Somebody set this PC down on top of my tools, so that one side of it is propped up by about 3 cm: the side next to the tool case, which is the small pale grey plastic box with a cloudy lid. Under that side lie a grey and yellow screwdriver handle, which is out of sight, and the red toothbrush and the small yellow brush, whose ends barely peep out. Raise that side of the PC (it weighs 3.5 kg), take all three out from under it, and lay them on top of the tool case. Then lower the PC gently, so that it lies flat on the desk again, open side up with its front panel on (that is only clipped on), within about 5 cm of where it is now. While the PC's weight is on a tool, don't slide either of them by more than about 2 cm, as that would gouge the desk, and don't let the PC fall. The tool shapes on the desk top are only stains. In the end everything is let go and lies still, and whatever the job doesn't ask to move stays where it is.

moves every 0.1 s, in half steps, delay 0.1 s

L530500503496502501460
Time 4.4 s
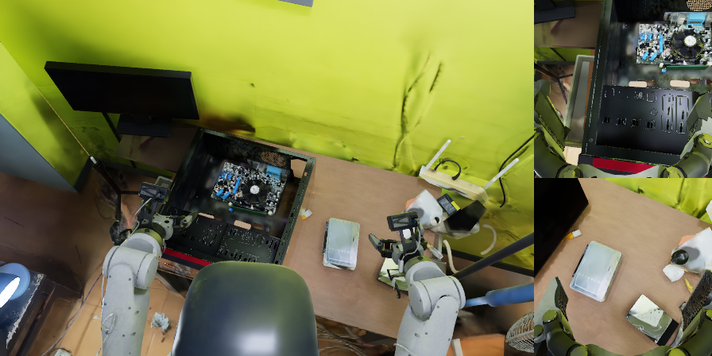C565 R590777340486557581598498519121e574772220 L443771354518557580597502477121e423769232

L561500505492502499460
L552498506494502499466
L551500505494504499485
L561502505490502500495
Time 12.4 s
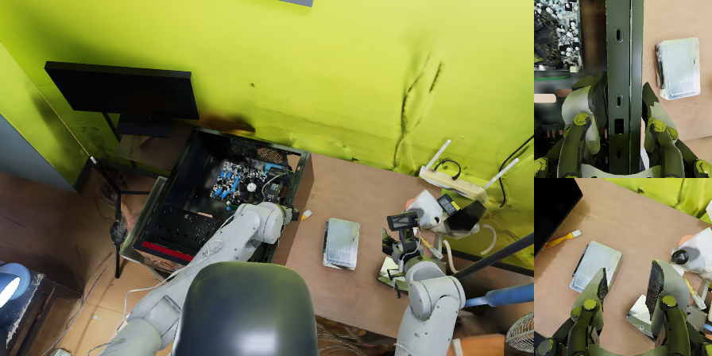C565 R590777340486557581598498519041e574772220 L523789359534582547592480467029e444757278

L467418527500498480490
L470422527501498482490e466488521
L467422529501496482490e464486522
L461418531502496479490
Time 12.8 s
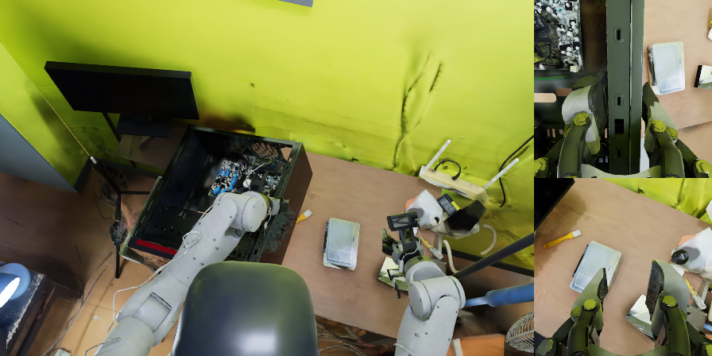C565 R590777340486557581598498519041e574772220 L516779361543579543589468469029e437756279

L463424530500496480490
R496504501 L460424530500498480490
R488506501497500500500 L454422532500498477490e459482518
R487508502 L457428529500496480490e454480519
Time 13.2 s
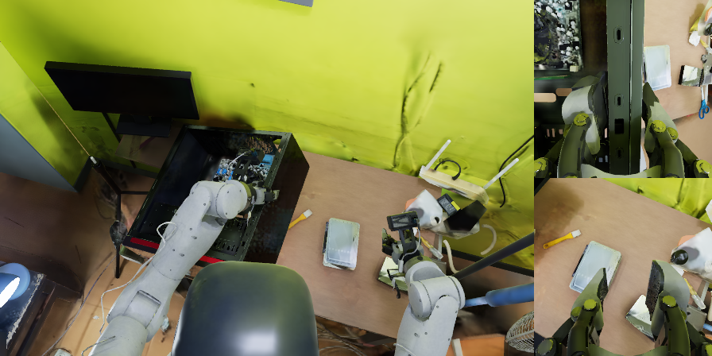C565 R590777340486557581598497519041e574772220 L510771364551576540586458470029e433755281

R466520505494496499500 L455434531502496483490
R448532507492494499500 L454432532501496482490
R436540508490494500500 L449430533500496480490
R436540508490494500500 L449434533500496480490e456478515
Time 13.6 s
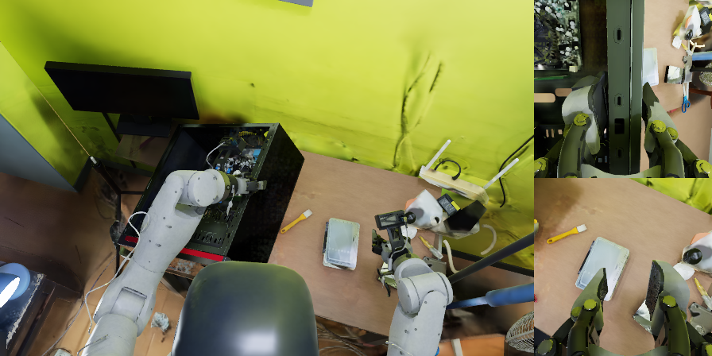C565 R583782341485562577598497521041e572772221 L500762367560571537580446472029e425753283

R433542507489494498500 L448436534500496480490e452474516
R433542507487494500500 L445436533501496482490
R455526506493496500500e500500507 L463450527503496488490
R458524507493496500500e502500509 L460452527503496488490
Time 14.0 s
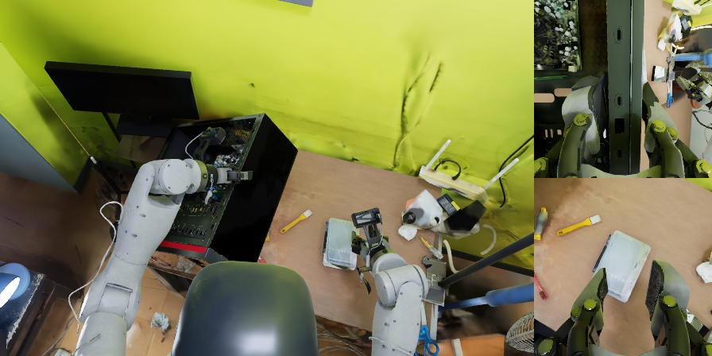C565 R572789342483567572597498524041e569773223 L492757370567566534574438474029e418750284

R450534507490494497500 L454448529501496484490e460474510
R436542508489492498500 L442442533498496481490e451470511
R456526505493496500500 L459454525502496489490
R464522505493498500500 L468460524503496490490
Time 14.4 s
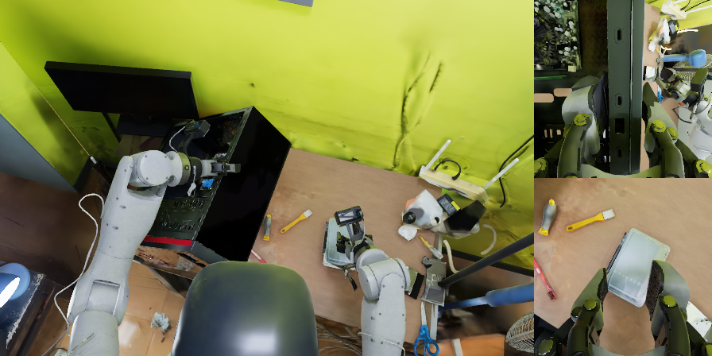C565 R561796343482572567596498528041e568773225 L484752373573560533568431477029e412747285

R464522505494498499500 L471460521503496490490
R459522505494496499500 L468460521503496490490e469478505
R468518504496496501500 L473462520503496490490e465476506
R475514504496498501500 L478466517504496492490
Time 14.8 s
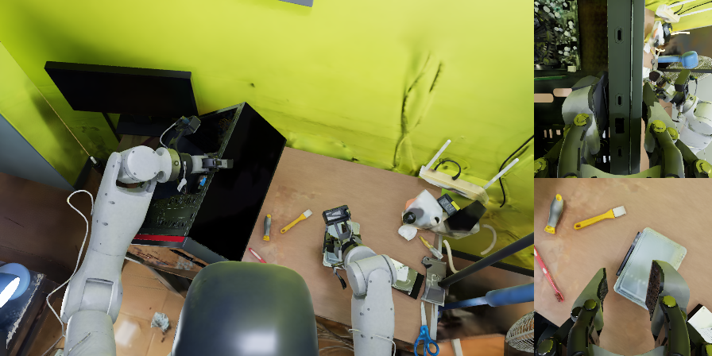C565 R555800344481574564596499530041e566774227 L480750375575558532565427478029e409745285

R480514503 L482468516505496494490
R482510503497498500500e506498508 L485468516504496495490
R487508502e509498506 L482468516504496495490e479480506
R492506503 L478466517502496493490e474478505
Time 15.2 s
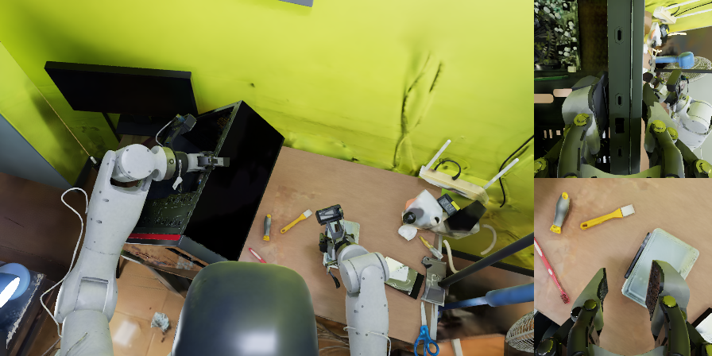C565 R551803344480576562595500530041e565774228 L478749376576556532564426479028e406743285

R493506500497498500500 L478466517502498493490
R491504502 L480466517504498492490
R494502502 L485468516505496494490
R496502501 L488470514505496496490
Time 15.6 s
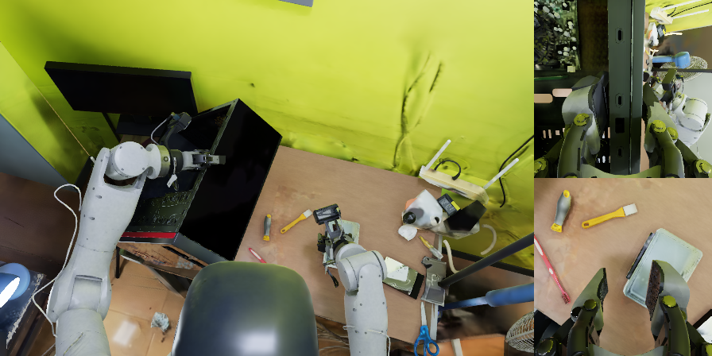C565 R550803344480577561595500531041e566774229 L475748377578555531562424479028e404741286

L490470513505496496490e487486502
L491470512505496496490e487486502
L491472512505496496490
L493472510505498496490
